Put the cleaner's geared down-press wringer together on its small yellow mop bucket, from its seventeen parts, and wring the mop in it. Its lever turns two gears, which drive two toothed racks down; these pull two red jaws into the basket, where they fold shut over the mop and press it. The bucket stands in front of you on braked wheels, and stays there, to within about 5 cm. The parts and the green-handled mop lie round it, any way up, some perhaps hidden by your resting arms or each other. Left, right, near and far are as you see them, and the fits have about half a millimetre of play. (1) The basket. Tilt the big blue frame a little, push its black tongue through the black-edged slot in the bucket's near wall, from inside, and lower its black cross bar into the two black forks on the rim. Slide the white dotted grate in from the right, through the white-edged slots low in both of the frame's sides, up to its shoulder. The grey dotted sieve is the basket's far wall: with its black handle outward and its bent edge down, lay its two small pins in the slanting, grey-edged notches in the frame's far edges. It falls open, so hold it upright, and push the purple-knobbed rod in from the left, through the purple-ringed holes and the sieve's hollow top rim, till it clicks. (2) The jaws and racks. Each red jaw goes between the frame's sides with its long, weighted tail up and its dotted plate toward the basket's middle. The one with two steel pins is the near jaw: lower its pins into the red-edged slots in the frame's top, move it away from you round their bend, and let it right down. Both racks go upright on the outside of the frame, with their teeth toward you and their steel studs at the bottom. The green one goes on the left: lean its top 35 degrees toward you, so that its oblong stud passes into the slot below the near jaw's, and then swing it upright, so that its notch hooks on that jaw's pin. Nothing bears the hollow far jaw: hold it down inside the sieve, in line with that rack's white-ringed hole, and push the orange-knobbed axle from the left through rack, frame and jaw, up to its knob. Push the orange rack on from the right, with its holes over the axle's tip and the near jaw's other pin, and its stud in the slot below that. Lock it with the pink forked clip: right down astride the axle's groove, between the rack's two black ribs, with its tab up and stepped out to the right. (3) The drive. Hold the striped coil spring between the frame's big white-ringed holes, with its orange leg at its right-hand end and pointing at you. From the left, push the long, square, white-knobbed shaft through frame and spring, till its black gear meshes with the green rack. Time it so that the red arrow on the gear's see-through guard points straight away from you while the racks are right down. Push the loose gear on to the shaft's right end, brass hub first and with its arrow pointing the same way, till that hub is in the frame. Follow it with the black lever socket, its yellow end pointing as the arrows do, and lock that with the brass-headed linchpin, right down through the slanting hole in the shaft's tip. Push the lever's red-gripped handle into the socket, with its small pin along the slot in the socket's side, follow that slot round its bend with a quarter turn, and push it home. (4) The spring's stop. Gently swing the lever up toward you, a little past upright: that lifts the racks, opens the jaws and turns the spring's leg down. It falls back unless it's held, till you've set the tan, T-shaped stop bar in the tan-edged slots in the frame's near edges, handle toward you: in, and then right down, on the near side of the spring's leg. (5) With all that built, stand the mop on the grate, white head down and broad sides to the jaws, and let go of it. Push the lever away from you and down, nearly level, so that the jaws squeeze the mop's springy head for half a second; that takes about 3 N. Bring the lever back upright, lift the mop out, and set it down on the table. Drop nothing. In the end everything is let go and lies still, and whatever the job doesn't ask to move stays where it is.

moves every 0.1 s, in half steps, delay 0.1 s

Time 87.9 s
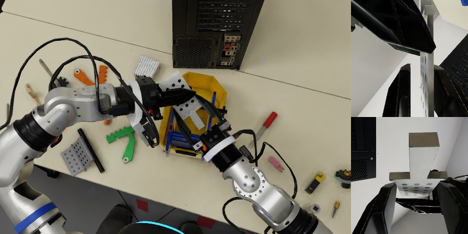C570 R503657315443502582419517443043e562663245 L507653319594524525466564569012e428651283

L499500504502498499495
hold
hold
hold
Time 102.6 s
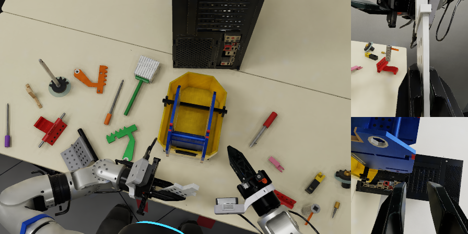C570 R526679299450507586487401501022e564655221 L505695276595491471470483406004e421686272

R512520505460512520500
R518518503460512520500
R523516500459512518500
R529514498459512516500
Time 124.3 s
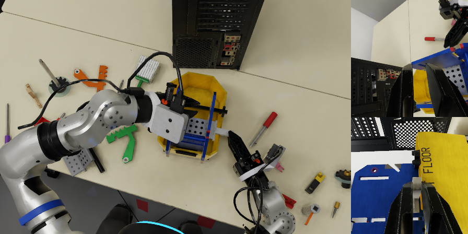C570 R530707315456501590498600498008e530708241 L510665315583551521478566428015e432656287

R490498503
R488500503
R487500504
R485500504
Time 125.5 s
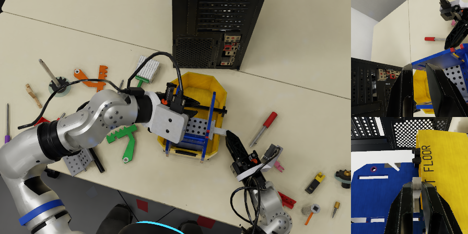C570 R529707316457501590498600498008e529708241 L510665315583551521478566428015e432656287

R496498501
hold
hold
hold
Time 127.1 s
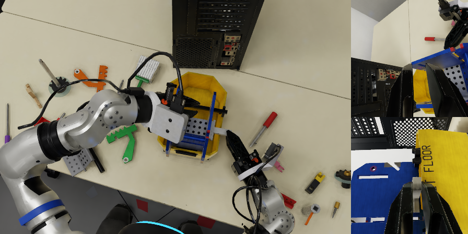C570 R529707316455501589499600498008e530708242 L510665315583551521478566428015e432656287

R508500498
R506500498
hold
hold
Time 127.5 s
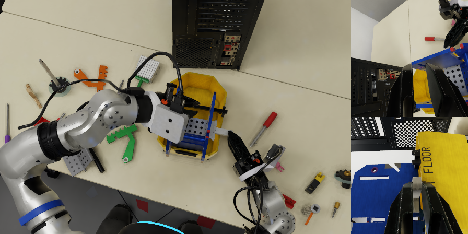C570 R530707315456501590499600498008e530708242 L510665315583551521478566428015e432656287

hold
hold
R500500500
R499502502
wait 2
R496502501
R492500502
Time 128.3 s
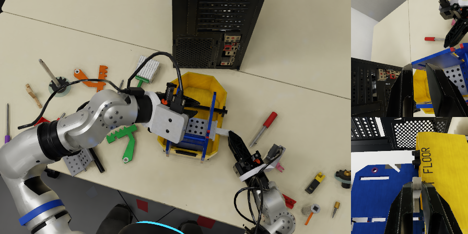C570 R530707315456500590498600499008e530708241 L510665315583551521478566428015e432656287

R490500503
R488500503
R487502504
R487502504
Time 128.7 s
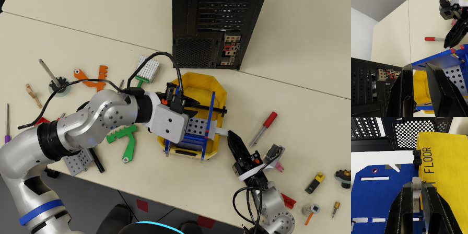C570 R530707315457500590498600499008e530708241 L510665315583551521478566428015e432656287

R487502504
R488502503
R490502503
R492502502
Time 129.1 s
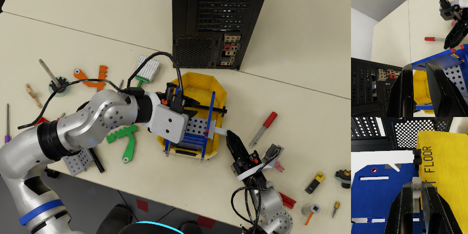C570 R529707316457500590498600499008e529708241 L510665315583551521478566428015e432656287

R492502502
R494502502
R494502502
R494502502
R496502501
hold
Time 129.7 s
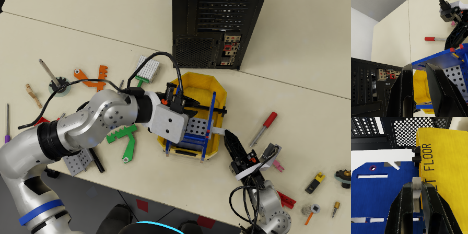C570 R528707316456500590498600499008e529708242 L510665315583551521478566428015e432656287

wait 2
R500500500
R498500501
R496500501
R492498502
R490498501
R490498501
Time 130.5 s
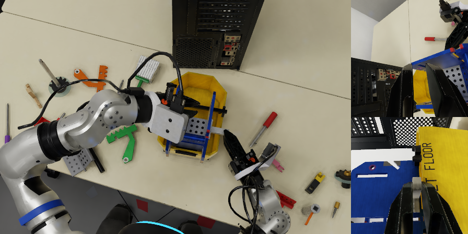C570 R527707316456501590499600498008e528708242 L510665315583551521478566428015e432656287

R494498500
R494500502
R494500502
R494500500
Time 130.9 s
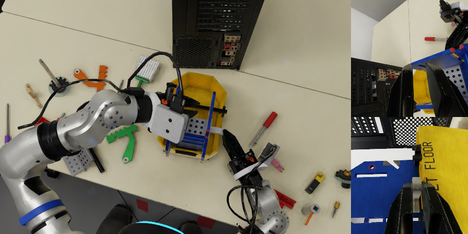C570 R527707316457501590499600498008e527708242 L510665315583551521478566428015e432656287

R494500500
R494500500
R496500501
hold
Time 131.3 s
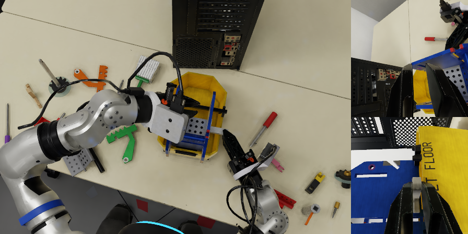C570 R527707316457501590499600498008e527709242 L510665315583551521478566428015e432656287

hold
hold
R500500500 L475518501499502511519
R502500499 L451536503500504523519
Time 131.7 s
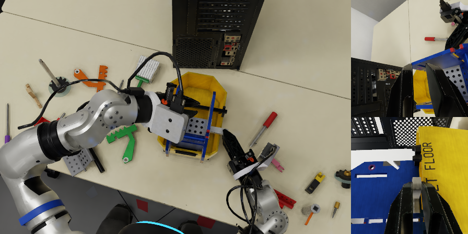C570 R527707316457501590499600498008e527709242 L510665315583551521477565428019e432656287

R501500498501498502518 L433548506502506530510
R499498498500498500518 L433552505503508532500
R502500499498498499513 L433550506502508530500
R511510480 L433550506503508532500
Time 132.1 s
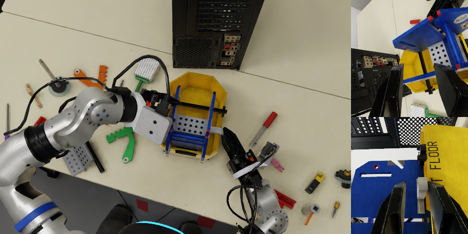C570 R527705317456498590497600501024e528708242 L499673316574564518464561429034e427656284

R520510461 L431552507505508532500
R528506451 L429552506505508532500
R536502465499500490500 L429552506503506532500
R540500478501498483500 L429550506503506532500
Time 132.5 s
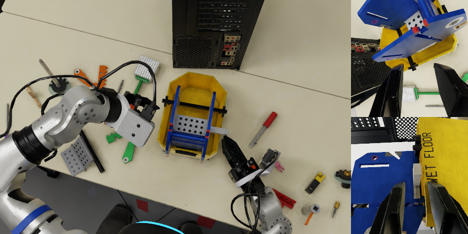C570 R527706311453500588498600499025e529709239 L487682317562577516450554432034e423656280

R537506485500496477500 L429552506503506532500
R530512498497494474500 L429552506501508531500
R527514509496494472500 L429552506501508533500
R527514515496494472500 L427550506503506532500
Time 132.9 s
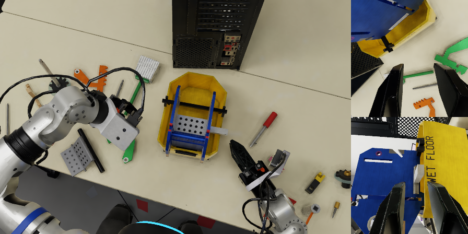C570 R531705309448504585511599502025e536707239 L475691317547587515438545435034e421656278

R527516513496494470500e554472499 L425550507503506532500
R528516511495494468500e555470495 L425552507501506533500
R528512511498494470500 L427550506501506533500
R526508509500494471500 L424550505501506533500
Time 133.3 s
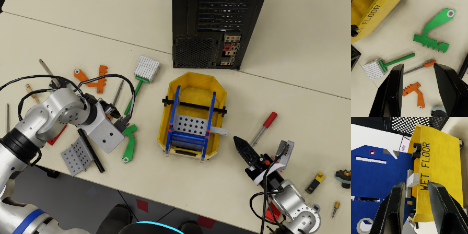C570 R533706311442513581527596504025e544702240 L463699319531594515428533439034e420657276

R533506507499496469500 L423550505501506533500
R537504504501498468500 L423550505503506532500
R536502502501498468500 L424550505503506532500
R536500502502496470500e535466492 L426550504502506530500
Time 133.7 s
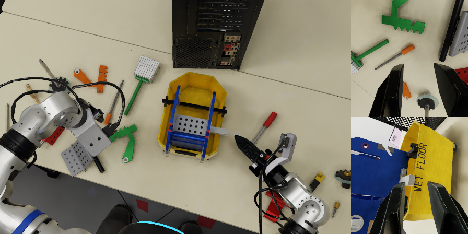C570 R535707312439522576542590508025e549697242 L450708320513598515420519443034e419658276

R536496502503496472500e535464492 L433546505502506529500
R532498501502500479500 L451536503500504521500
R524494504503500480500 L468536503500502515500
R528492504502500479500 L480536502500500508500
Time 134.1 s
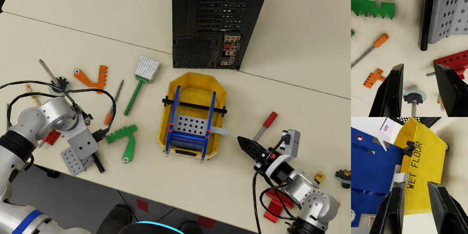C570 R537707312437530572553584511025e554692242 L441715321499599516416508446034e418660276

R530488504502500479500 L482536501500500506500
R530492502501502481500 L485530500
R530494502500502485500 L487526499499500504500
R530492502502504487500 L489522499
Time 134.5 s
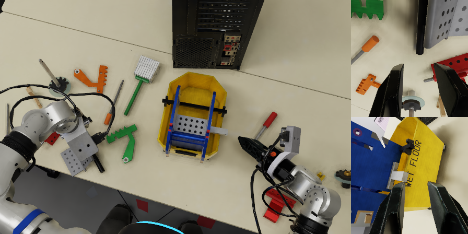C570 R538706311437536569560579514025e555690243 L439721321497599516416506447034e419662276

R528492504503506489500 L490514501
R528488503498498480500 L491508498
R530484502495490468500e522446512 L493506496
R531486499491486461500 L495506495
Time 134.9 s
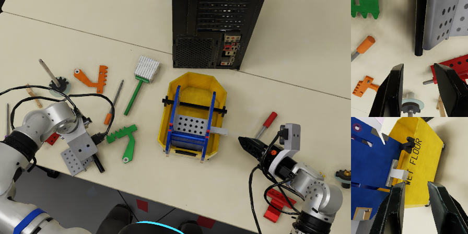C570 R538705311436542565565574517025e557686244 L438723322496599517416506447034e419662277

R526492497489484462500 L496504495
R523494500493492475500 L497504497
R529500498496502485500 L497502497
R526498503500508494500 L497502497
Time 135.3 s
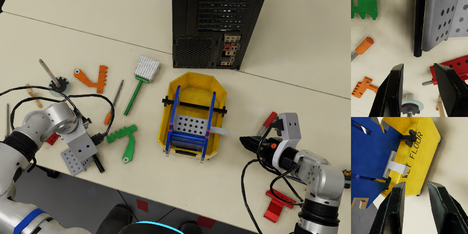C570 R539704310437557553575563521025e559677248 L438723321496599516416505447034e419662277

R525490507505508495500
R526486509507510496500
R526486509507510496500
R519486509508508498500
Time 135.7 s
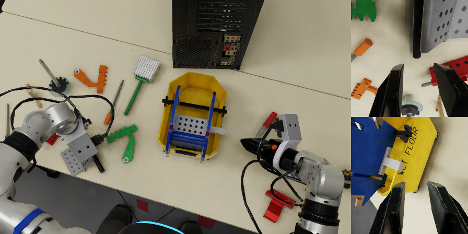C570 R540705310439558553576562520025e559677248 L437723321496599516416505447034e419663277

R512492505
R507498502
R504500501
hold
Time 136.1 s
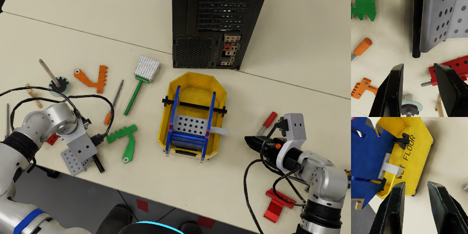C570 R542704311440557556577561519025e559677248 L437723321495599516416505446034e419663277

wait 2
L497516505
L494528510
L495534512502500501500
L498524509
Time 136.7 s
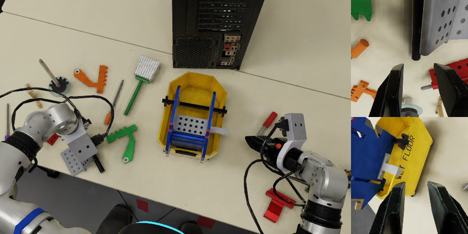C570 R542704311441557557577561519025e559677248 L437726322495599516416505446034e419664277

L500522506
L500520506
L499520504
L501518504
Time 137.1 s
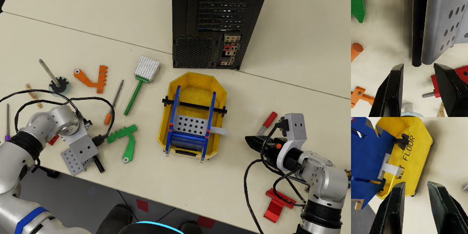C570 R542703311441557557577561519025e559677248 L436730323494598517416504446034e420666278

L501514504
L501514504
L501516504
L502512501
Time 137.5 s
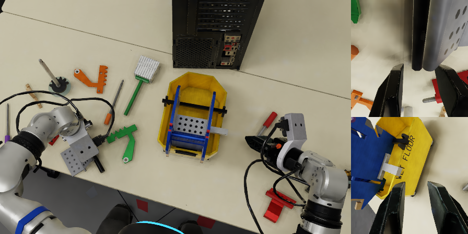C570 R542703311441557557577561519025e559677248 L436732323494598517416505446034e421667279

L502506501
hold
L502502501499502498467
L504502501499502498467
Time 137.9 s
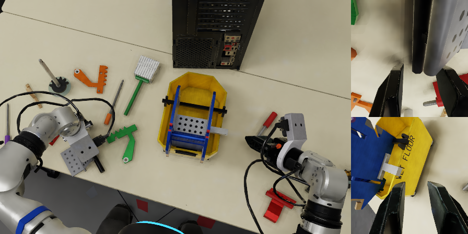C570 R542704311441557557577561519025e559677248 L436733323494598517416505446026e421668279

L504502499499502498482
L504502499500500500490
L504502499500502500490
L502502499500500500490
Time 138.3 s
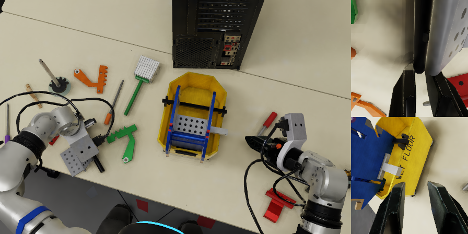C570 R542704311441557557577561519025e559677248 L436733323495598517416505446012e421668279

hold
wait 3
R501476483514498504500 L502472499
R505454467527498509500 L502442499
R501424458543494513500 L517424510509498487490
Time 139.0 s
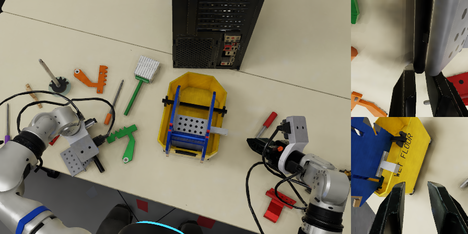C570 R543704309441556558577561520025e560678245 L436731323494598517415504447012e421667279

R495406460552492514500 L536424523520492474490
R497402459552492516500 L548436530526490466490
R499400459552492516500 L554442537531490462490
R499424475538494510500 L537460527521492473490
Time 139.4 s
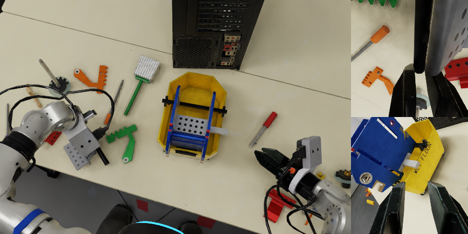C570 R544692300436535568571560536025e563680231 L441721327506596527419520445012e419662276

R496424478538494510500 L534462526522492475490
R493420475541494513500 L540458530527490470490
R496438478530496512500 L529464523520492476490
R488430487532496512500 L527462523520492476490
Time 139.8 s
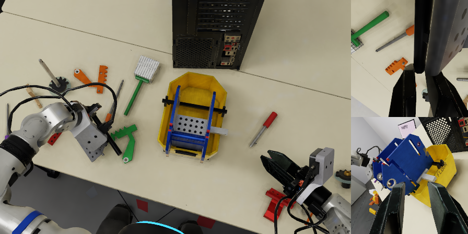C570 R544681296432517572567555550025e563681225 L448716331519590540425539446012e417661274

R483422490535494513500 L530458527523490473490
R483432492530494512500 L527462523523492477490
R478434502526494511500 L525462522521492478490
R470430513524494512500 L523460523521492478490
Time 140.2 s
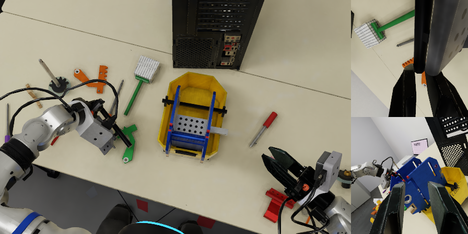C570 R542669295430500571562548561025e562683225 L453712334529582550433554449012e417661273

R463422517527492513500 L524456524522490475490
R461432524521492515500 L523456523524490474490
R457440531516490514500 L519454522522490475490
R454444536514492513500 L518454520522490475490
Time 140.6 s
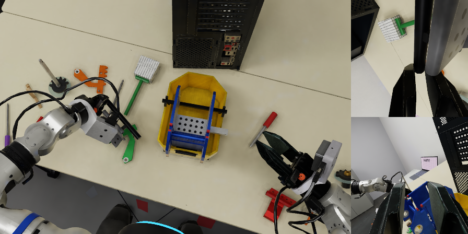C570 R536656299428484567557541571025e562683232 L457707337537571560444568453012e416661272

R470466527507494509500 L513462515517492481490
R464474527505496511500 L510464514517492481490
R454472534506496513500 L511460516519492478490
R438460538511496516500 L511454518520490476490
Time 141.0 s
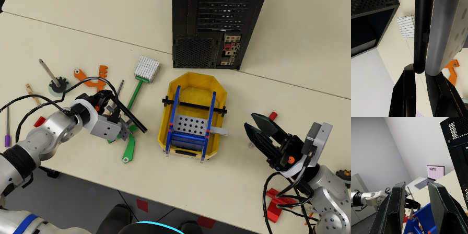C570 R530648305427476564553539575025e560683241 L460703339542560568455579458012e416660272

R453474526507496509500 L506462513516492483490
R447492519503500512500 L505460511516492483490
R435502521502504514500 L505456511519492480490
R416500520504504520500 L508452512520492476490
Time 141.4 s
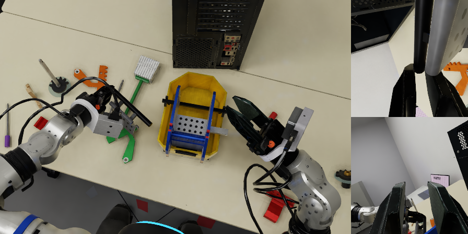C570 R521644311430468563551539577025e555685248 L462699340545550574465586463012e415660271

R442500514503504512500e456534527 L503462510516494483490
R446516509499506511500 L502460508516492483490
R441532506495510512500 L500456508517490481490
R426538502496512516500 L502452508521490478490
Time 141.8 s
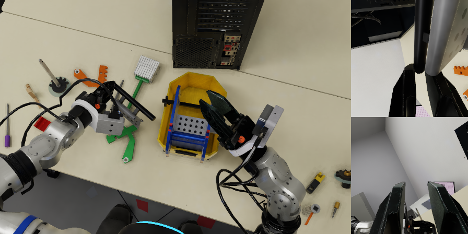C570 R510646313436461566549544575025e547693252 L464694341547538580477592470012e415660270

R442524500498508509500 L500462506516492483490
R442526500498508509500 L499460504518492482490
R436534502497510511500 L497456505521492479490
R425540499496510516500 L497452505523490477490
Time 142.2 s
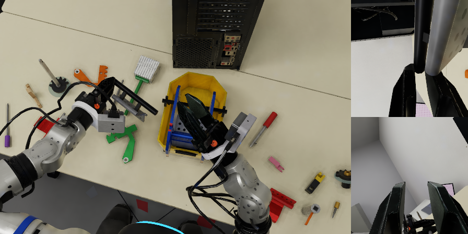C570 R501652314444458571550551570025e537701251 L464689341547525585488597478012e415661270

R425526507497510511500 L497446503526488474490
R445510505500504506500e460510499 L499458502519492480490e497508497
R467502501e493500504 L501474502511496488490e498508499
R459506508499500502500 L501460502518494484490
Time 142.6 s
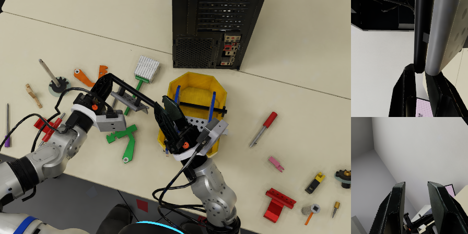C570 R492657316452456576551556565025e526705249 L463685342544511589501599487012e414662270

R460502505 L499444498528490475490
R469502501 L496442495532486468490
R484498494 L493442491534484467490
R485496492 L491442490537484469490
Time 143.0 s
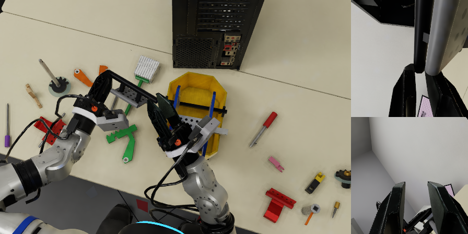C570 R489658318453456577551557564025e525705250 L463678341538493592516599501012e415665270

R485498492 L486444487537484469490
R485496492 L485444485537482471490
R488496493 L485448485534484472490
R493496496 L487454485531486477490
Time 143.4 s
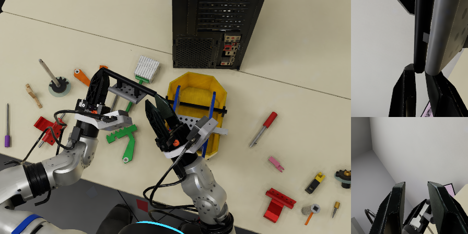C570 R488658318453456576551557564025e525705250 L462671339525469592533592523012e416671272

R495498497 L486460487526488480490
L491470492518492489490
L493472491516494491490
L493474491516494489490
